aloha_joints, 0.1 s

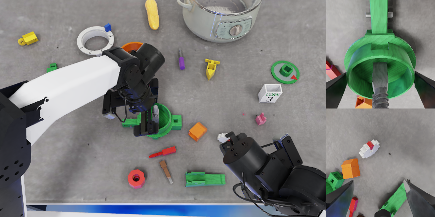R joints 51 55 39 -48 23 105, 193 -172 103, 52 5 -85, -73 -50 -47, 64. L joints -37 114 88 -51 12 -130, 321 22 54, 1 -28 -96, 100 5 0, 84. Camera 4 -1 706, 46 0 -89, 3 -100 2
[-0.648, 1.987, 1.530, -0.892, 0.202, -2.266, 0.95, 0.892, 0.968, 0.683, -0.835, 0.402, 1.826, 0.72]

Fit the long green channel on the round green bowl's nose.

[-0.648, 1.987, 1.530, -0.892, 0.202, -2.266, 0.49, 0.896, 1.107, 0.764, -0.906, 0.317, 2.006, 0.63]
